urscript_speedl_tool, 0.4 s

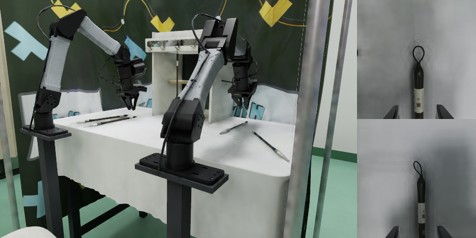R 280 156 1036, 23 91 34, 81 1 -59, 24. L -221 182 1149, 12 98 16, 82 -1 -57, 25. Camera 237, 0 20 98, 100 -1 0

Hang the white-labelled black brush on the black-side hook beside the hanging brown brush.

speedl(in_tool([-0.018, 0.006, 0.050, -0.01, -0.01, 0.03]), a=5) # right
rq_move(192) # right
speedl(in_tool([0.000, 0.000, 0.000, 0.00, 0.00, 0.00]), a=5) # left
rq_move(192) # left
